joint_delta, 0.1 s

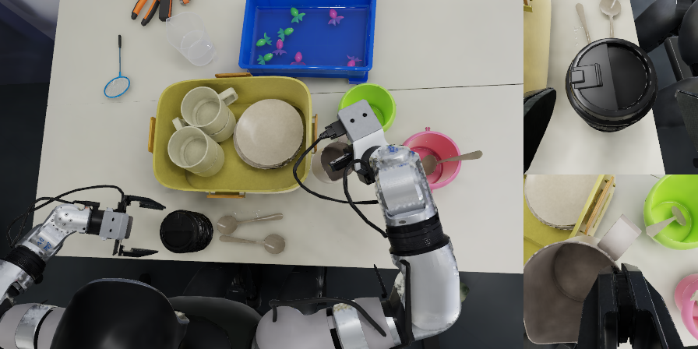R joints -68 -88 37 1 77 75 26, 298 -231 214, 37 34 -86, 47 -87 -14, 6. L joints -19 94 -44 -11 -42 -25 -57, 159 158 136, -10 -77 -62, -99 12 1, 83. Camera 149 -200 874, 16 18 -97, 1 -98 -18

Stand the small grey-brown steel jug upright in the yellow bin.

R433558507502469536519494 L500500500500500500500501
